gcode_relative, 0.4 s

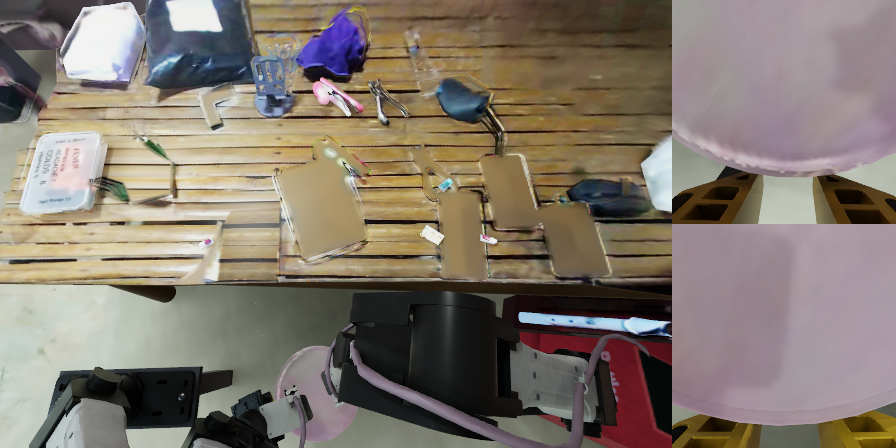R 22 -54 287, -11 27 -96, 92 39 0, 25. L -52 122 307, 10 -22 -97, -92 -39 -1, 25. Camera 49 1 1037, 37 -2 -93, -3 -100 1

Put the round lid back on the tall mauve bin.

T1 G91 G1 X-0.1 Y0.3 Z-10.6 A0.3 B0.3 C-0.1 S24.6
T2 G91 G1 X0.2 Y-0.1 Z-11.5 A0.1 B0.0 C0.2 S24.6
